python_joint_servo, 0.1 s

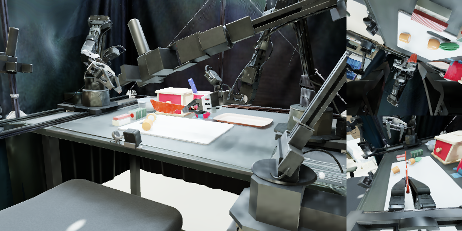R joints 30 15 60 34 -65 1, -108 -74 86, 1 97 -23, 99 -4 -16, 4. L joints -61 -33 67 -100 -45 45, -140 222 144, -12 -84 -52, 92 10 -38, 50. Camera -985 -524 287, 85 48 -22, 50 -87 0
right.servo_j([0.528, 0.269, 1.046, 0.592, -1.136, 0.024])
right.gripper.move(0.004)
left.servo_j([-1.058, -0.572, 1.176, -1.752, -0.793, 0.778])
left.gripper.move(0.050)

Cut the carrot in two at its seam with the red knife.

right.servo_j([0.789, 0.299, 1.012, 1.120, -1.207, -0.020])
right.gripper.move(0.000)
left.gripper.move(0.051)
